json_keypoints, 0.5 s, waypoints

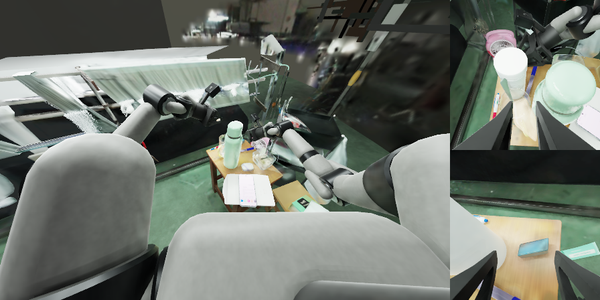R 659 -90 74, 51 59 -63, 63 -75 -19, 56. L 537 71 266, 45 -69 -57, -83 -55 1, 23. Base. Camera 63 57 556, 70 -2 -71, -1 -100 2
{"right": {"points": [597.9, -160.3, 150.1, 635.0, -61.5, 81.5, 683.0, -118.7, 67.2]}, "left": {"points": [482.9, 153.5, 334.2, 519.3, 59.2, 266.2, 554.8, 82.6, 265.9]}, "base": [0.0, 0.0, 0.000]}

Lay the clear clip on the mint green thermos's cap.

{"right": {"points": [598.9, -160.8, 150.5, 634.5, -61.5, 81.5, 682.9, -119.7, 66.0]}, "left": {"points": [468.1, 103.0, 355.8, 505.1, 8.4, 289.0, 537.4, 28.9, 288.9]}}
